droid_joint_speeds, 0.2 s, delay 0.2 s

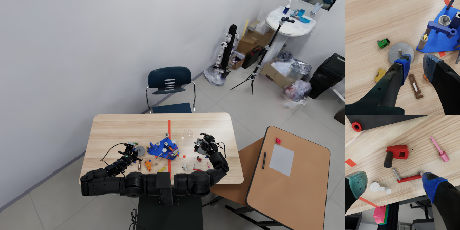R joints 36 41 -42 62 68 -39 -81, 278 -237 84, -14 13 -98, -54 -84 -4, 67. L joints 6 -93 38 120 -77 13 -3, 271 220 207, 72 -27 -64, -35 -94 -1, 17. Camera -172 -30 1359, 53 0 -85, -1 -100 -1

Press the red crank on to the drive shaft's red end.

[0.00, -0.11, 0.01, -0.21, 0.00, 0.06, 0.06, 0.28, 0.02, 0.02, 0.02, -0.01, 0.04, 0.03, -0.06, 0.82]
